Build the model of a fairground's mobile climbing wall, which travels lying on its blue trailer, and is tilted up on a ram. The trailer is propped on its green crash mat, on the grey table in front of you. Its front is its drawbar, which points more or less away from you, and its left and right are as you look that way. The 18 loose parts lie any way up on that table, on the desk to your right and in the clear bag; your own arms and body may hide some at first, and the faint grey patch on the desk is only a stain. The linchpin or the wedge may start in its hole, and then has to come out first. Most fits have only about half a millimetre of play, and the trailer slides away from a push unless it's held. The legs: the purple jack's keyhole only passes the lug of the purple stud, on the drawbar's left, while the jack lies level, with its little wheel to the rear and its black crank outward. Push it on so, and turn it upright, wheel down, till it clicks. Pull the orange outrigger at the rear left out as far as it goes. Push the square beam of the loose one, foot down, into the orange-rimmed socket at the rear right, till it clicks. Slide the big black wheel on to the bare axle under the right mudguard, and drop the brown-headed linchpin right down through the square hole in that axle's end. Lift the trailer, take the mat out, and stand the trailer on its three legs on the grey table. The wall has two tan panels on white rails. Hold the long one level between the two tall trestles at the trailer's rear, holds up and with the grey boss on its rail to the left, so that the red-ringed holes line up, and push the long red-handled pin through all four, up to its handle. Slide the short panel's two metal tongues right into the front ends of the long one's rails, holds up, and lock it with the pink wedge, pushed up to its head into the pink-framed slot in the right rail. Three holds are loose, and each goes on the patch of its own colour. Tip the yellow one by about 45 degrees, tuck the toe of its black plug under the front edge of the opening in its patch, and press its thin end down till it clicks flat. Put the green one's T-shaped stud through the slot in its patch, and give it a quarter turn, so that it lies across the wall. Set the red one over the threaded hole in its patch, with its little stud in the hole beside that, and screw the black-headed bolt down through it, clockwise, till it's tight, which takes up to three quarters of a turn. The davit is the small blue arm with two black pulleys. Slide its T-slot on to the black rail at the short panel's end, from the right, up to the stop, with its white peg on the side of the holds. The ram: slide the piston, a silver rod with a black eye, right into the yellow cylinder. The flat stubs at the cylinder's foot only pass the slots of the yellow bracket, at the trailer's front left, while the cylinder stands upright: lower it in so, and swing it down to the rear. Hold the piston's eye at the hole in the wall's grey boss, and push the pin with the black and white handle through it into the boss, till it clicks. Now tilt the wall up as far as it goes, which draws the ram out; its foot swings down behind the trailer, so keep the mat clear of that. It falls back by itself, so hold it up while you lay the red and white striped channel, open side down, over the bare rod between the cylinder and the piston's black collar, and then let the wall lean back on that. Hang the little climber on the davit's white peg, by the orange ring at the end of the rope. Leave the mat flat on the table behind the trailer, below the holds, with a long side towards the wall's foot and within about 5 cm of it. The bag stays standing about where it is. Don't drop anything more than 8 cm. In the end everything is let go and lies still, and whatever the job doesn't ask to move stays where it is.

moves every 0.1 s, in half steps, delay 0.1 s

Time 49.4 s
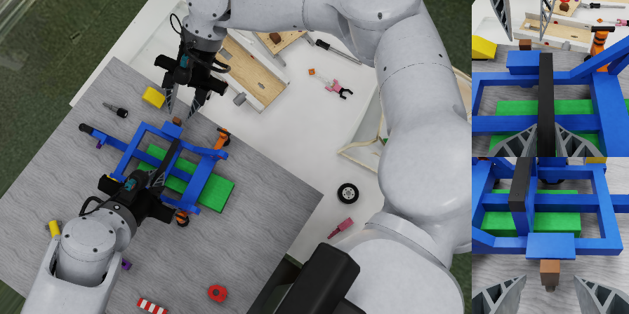C577 R475760329469570436410500543033e556678340 L468754300531570564590500457012e439674190

R497516488
R497510493
R499508494
R500506497
R501504498
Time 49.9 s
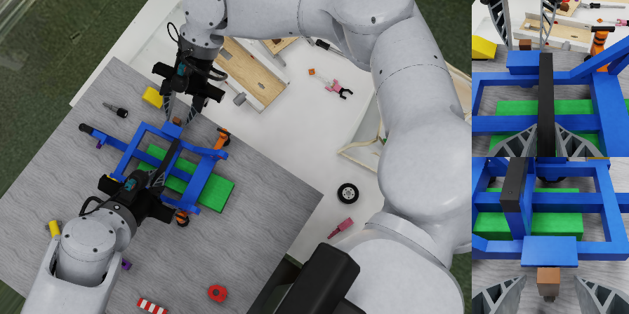C577 R474762327469570436410500543033e554679339 L468754300531570564590500457012e439674190

R501502498501500498467
R501502498501500498467
R501502498500500500481
R502502501500500500488
R502502501500500500488
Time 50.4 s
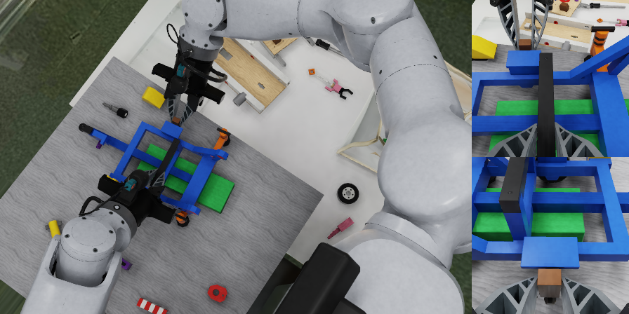C577 R474763326469571436410500543013e554679339 L468754300531570564590500457012e439674190

R502502501500500500488
hold
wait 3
R501496498
R501488498
R502478501
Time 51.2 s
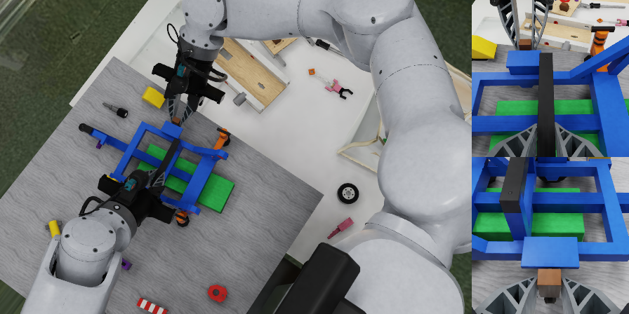C577 R474762326469571436410500543013e554679339 L468754300531570564590500457012e439674190

R502472501
R502476501
R502482501
R500490500
R499494502
